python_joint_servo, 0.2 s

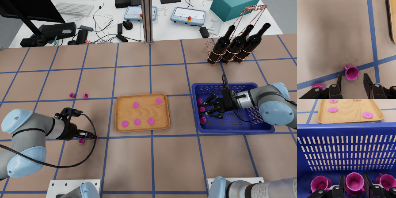R joints 58 -72 129 -120 -50 -131, 446 -287 28, 2 74 -67, 100 -3 -1, 35. L joints -62 -79 -146 -54 76 38, 316 317 49, -5 -29 -96, -16 -94 30, 39. Camera 225 -13 697, 41 3 -91, -2 -100 -5
right.servo_j([1.018, -1.262, 2.251, -2.089, -0.867, -2.287])
right.gripper.move(0.035)
left.servo_j([-1.084, -1.386, -2.541, -0.948, 1.323, 0.662])
left.gripper.move(0.039)

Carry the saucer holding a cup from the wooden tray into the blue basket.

right.servo_j([1.019, -1.253, 2.252, -2.099, -0.867, -2.287])
right.gripper.move(0.026)
left.servo_j([-1.083, -1.390, -2.557, -0.922, 1.319, 0.639])
